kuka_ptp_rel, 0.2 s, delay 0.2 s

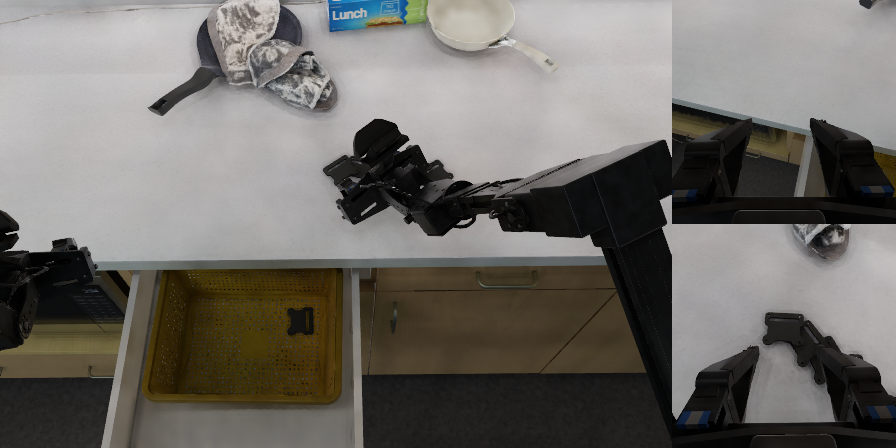R joints 28 56 0 -16 -19 2, 543 -10 37, 67 42 -61, 60 -79 12, 60. L joints 23 24 57 11 -46 -3, 370 417 123, 78 19 -59, 23 -97 0, 58. Camera -15 15 845, 50 1 -87, -1 -100 -2

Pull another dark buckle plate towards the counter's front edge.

R: PTP_REL {A1 0.66, A2 2.46, A3 -5.45, A4 1.26, A5 3.14, A6 -0.12}
R: GRIP(65.2)
L: GRIP(59.0)
